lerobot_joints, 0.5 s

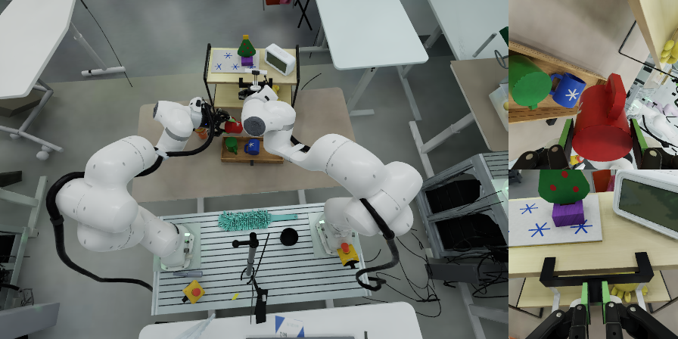R joints -6 -16 45 -124 -52 145 86, 533 -55 336, 85 -10 -52, -11 -99 0, 19. L joints -39 -11 13 -138 -66 137 -3, 451 71 190, 9 -77 -63, 44 -54 72, 61. Camera -149 -4 1176, 35 -2 -93, -9 -100 -2
{"right_j1.pos": -6.4, "right_j2.pos": -16.0, "right_j3.pos": 44.9, "right_j4.pos": -123.6, "right_j5.pos": -52.4, "right_j6.pos": 144.7, "right_j7.pos": 85.6, "right_grip.pos": 23, "left_j1.pos": -38.8, "left_j2.pos": -11.2, "left_j3.pos": 13.4, "left_j4.pos": -137.8, "left_j5.pos": -66.4, "left_j6.pos": 137.4, "left_j7.pos": -2.8, "left_grip.pos": 74}

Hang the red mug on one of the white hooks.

{"right_j1.pos": -7.5, "right_j2.pos": -14.0, "right_j3.pos": 45.4, "right_j4.pos": -122.2, "right_j5.pos": -54.2, "right_j6.pos": 144.8, "right_j7.pos": 86.1, "right_grip.pos": 0, "left_j1.pos": -38.8, "left_j2.pos": -11.2, "left_j3.pos": 13.4, "left_j4.pos": -137.8, "left_j5.pos": -66.4, "left_j6.pos": 137.4, "left_j7.pos": -2.8, "left_grip.pos": 26}
